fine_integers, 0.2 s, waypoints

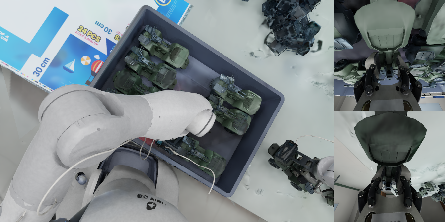R 332 -473 131, -8 -15 -99, 92 -39 -1, 28. L 367 -27 66, 4 1 -100, 23 97 2, 43. Camera 273 104 956, 11 -11 -99, 34 -93 14
33223,-47324,13074,25446,16775,-2248,2750,36733,-2743,6562,3616,30782,286,4340

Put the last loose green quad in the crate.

33500,-47083,15964,25518,16549,-2133,0,36739,-2782,6554,3582,30809,155,4826
